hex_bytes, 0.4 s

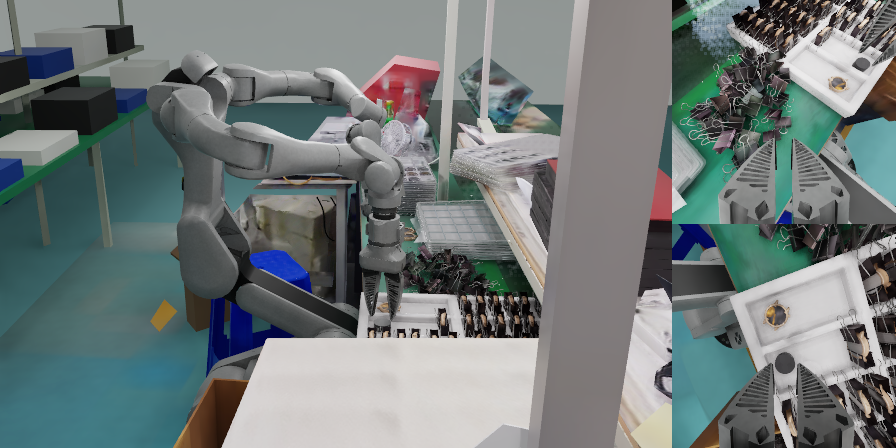R 109 754 1468, 0 100 0, 91 0 -41, 41. L 155 735 1782, 23 93 -29, -79 0 -61, 27. Camera 816, 0 34 94, 100 0 0

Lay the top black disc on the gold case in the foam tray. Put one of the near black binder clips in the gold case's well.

81A80B88A800800800A5085F7FB9507E5808814C3A
